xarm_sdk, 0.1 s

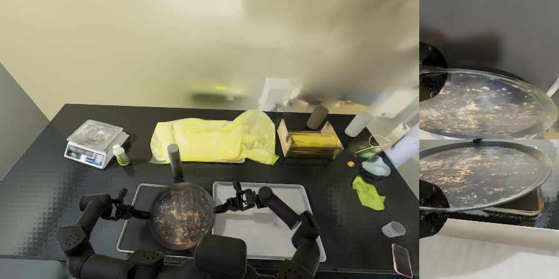R 395 14 63, -12 73 -67, 11 -66 -74, 5. L 322 414 64, 13 -73 -67, 11 -66 75, 4. Camera -42 39 1235, 65 4 -76, 9 -100 2
right.set_servo_cartesian([394.8, 14.5, 63.0, -131.9, -0.2, 9.1])
right.set_gripper_position(37)
left.set_servo_cartesian([322.1, 413.7, 63.7, 131.8, -0.2, 10.0])
left.set_gripper_position(35)

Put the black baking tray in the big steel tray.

right.set_servo_cartesian([394.8, 32.0, 65.3, -132.0, -0.3, 9.9])
right.set_gripper_position(0)
left.set_servo_cartesian([320.1, 426.1, 64.9, 131.9, -0.3, 10.7])
left.set_gripper_position(0)
